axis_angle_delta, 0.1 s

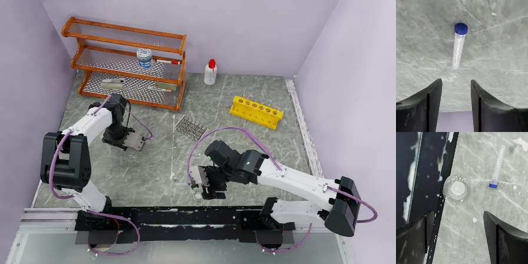R 83 -60 119, -15 60 -79, 97 24 0, 61. L 308 312 58, 6 3 -100, -94 32 -5, 35. Camera -172 18 948, 51 -5 -86, -1 -100 6

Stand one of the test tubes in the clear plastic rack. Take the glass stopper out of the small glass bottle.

right position: -0.5 0.3 0.0; rotation: 0.45 0.36 0.81 2.4; gripper: 6.0
left position: -0.2 0.2 -1.7; rotation: 0.62 0.33 -0.71 7.2; gripper: 3.4
